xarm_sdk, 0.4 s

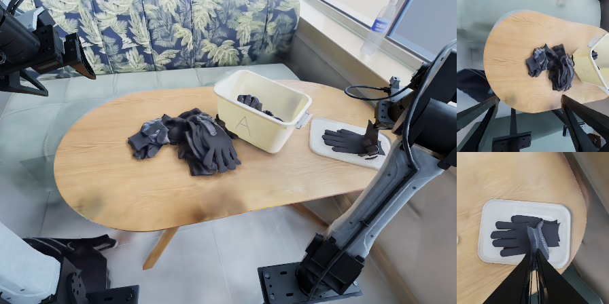R 361 -566 118, 44 -16 -88, -35 -94 0, 9. L 351 239 282, 39 -23 -89, 11 -95 29, 97. Camera -92 5 544, 66 -16 -74, -15 -99 8
right.set_servo_cartesian([361.4, -565.9, 118.4, -180.0, -28.1, -20.3])
right.set_gripper_position(77)
left.set_servo_cartesian([351.4, 238.9, 281.8, 162.0, -20.5, 12.9])
left.set_gripper_position(843)

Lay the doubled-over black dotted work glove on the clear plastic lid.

right.set_servo_cartesian([400.5, -547.5, 78.7, -179.4, -28.2, -21.9])
right.set_gripper_position(35)
left.set_servo_cartesian([351.4, 239.2, 281.9, 162.1, -20.4, 12.9])
left.set_gripper_position(847)
